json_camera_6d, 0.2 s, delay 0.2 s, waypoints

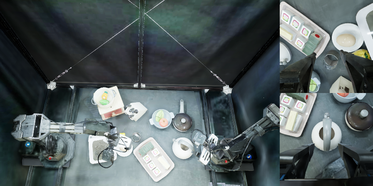R 294 288 1084, -43 14 89, 53 -76 37, 49. L -75 284 1094, 32 58 75, -89 -10 45, 45. Camera 1247, 2 -44 -90
{"right": {"position": [0.294, 0.288, 1.084], "rotation": [-0.728, -0.635, -0.258, 0.531, -0.761, 0.374], "gripper": 0.049}, "left": {"position": [-0.075, 0.284, 1.094], "rotation": [-0.338, 0.811, -0.477, -0.885, -0.103, 0.453], "gripper": 0.045}}

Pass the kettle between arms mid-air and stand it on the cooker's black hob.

{"right": {"position": [0.287, 0.291, 1.098], "rotation": [-0.728, -0.634, -0.259, 0.528, -0.761, 0.378], "gripper": 0.048}, "left": {"position": [-0.076, 0.284, 1.095], "rotation": [-0.337, 0.810, -0.480, -0.888, -0.103, 0.449], "gripper": 0.044}}
